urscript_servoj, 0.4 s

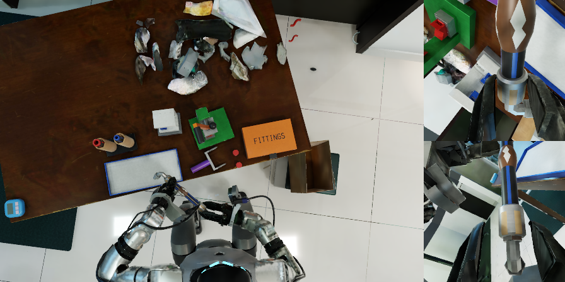R joints 9 -26 26 -13 59 27 39, 151 38 79, 30 95 1, 48 -15 -87, 43. L joints -3 58 -10 -45 51 -4 -63, 247 138 115, 60 -22 -77, -46 69 -56, 26. Camera 261 5 1189, 10 -1 -99, -5 -100 0
servoj([0.1524, -0.4528, 0.4487, -0.2236, 1.0225, 0.4752, 0.6811]) # right
rq_move(113) # right
servoj([-0.0488, 1.0064, -0.1678, -0.7800, 0.8959, -0.0713, -1.1062]) # left
rq_move(169) # left

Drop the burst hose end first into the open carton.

servoj([0.1199, -0.4285, 0.4669, -0.1910, 1.0013, 0.4704, 0.6778]) # right
rq_move(114) # right
rq_move(255) # left
